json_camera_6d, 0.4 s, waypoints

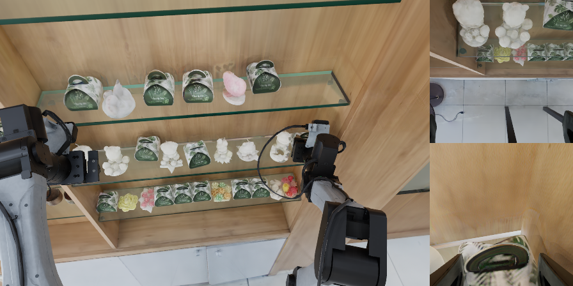R 287 -14 901, 9 -52 85, 100 6 -7, 56. L -323 65 662, -8 16 98, 99 -10 9, 98. Camera 761, 0 -62 -78
{"right": {"position": [0.287, -0.014, 0.901], "rotation": [0.018, -0.854, -0.520, 0.996, 0.062, -0.066], "gripper": 0.056}, "left": {"position": [-0.323, 0.065, 0.662], "rotation": [-0.115, -0.982, 0.150, 0.990, -0.101, 0.093], "gripper": 0.098}}

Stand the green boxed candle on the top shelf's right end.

{"right": {"position": [0.288, -0.025, 0.902], "rotation": [0.025, -0.840, -0.543, 0.995, 0.073, -0.066], "gripper": 0.057}, "left": {"position": [-0.323, 0.065, 0.662], "rotation": [-0.115, -0.982, 0.151, 0.990, -0.101, 0.093], "gripper": 0.098}}
